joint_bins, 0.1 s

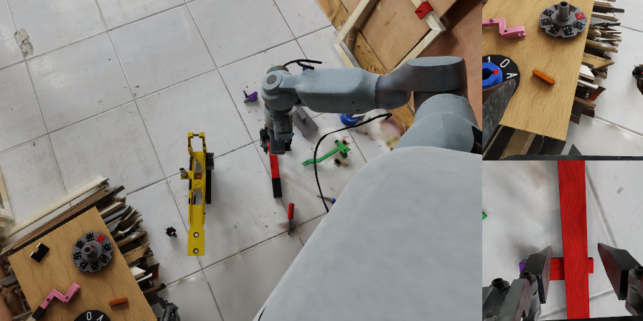R joints -52 40 -12 76 -41 27 -60, 293 -351 28, -12 14 -98, 75 66 0, 44. L joints 115 -76 -31 -123 -10 16 0, 289 218 216, 79 -11 -61, -12 -99 1, 101. Camera 124 44 1181, 19 -26 -95, -80 -60 0

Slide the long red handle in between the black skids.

128 129 128 126 128 129 128 89 128 128 128 128 128 128 128 255
